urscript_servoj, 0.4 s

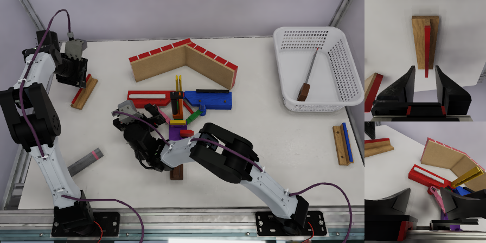R joints 65 137 82 43 53 -12, 362 149 58, 97 20 -11, 23 -90 36, 88. L joints 13 122 101 -42 15 28, 483 387 69, 48 -16 -86, 31 95 0, 38. Camera -177 -14 929, 50 3 -87, 0 -100 -3
servoj([1.1382, 2.3836, 1.4350, 0.7507, 0.9279, -0.2101]) # right
rq_move(2) # right
servoj([0.2219, 2.1362, 1.7574, -0.7396, 0.2593, 0.4826]) # left
rq_move(145) # left

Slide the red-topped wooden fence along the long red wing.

servoj([0.2174, 2.1609, 1.7328, -0.6744, 0.2500, 0.4818]) # left
rq_move(146) # left
